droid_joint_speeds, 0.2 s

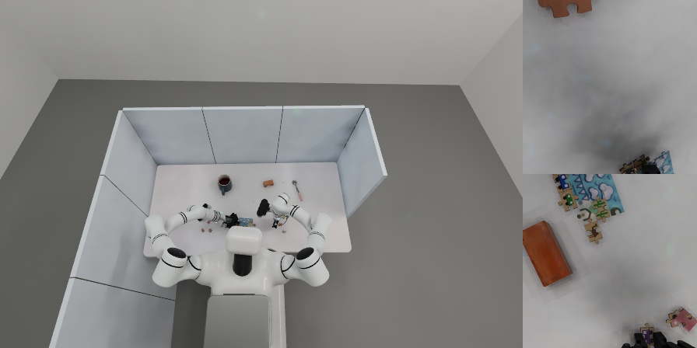R joints 44 103 -128 -72 -129 -81 159, 317 -166 10, 1 0 -100, 93 -37 1, 14. L joints -37 -93 145 69 85 35 102, 323 55 13, 10 -58 -81, 84 -38 38, 0. Camera -163 -49 1430, 50 -2 -87, 0 -100 2

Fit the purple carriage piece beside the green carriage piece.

[0.00, 0.00, 0.00, 0.00, 0.00, 0.00, 0.00, 0.85, 0.00, 0.00, 0.00, 0.00, 0.00, 0.00, 0.00, 1.00]
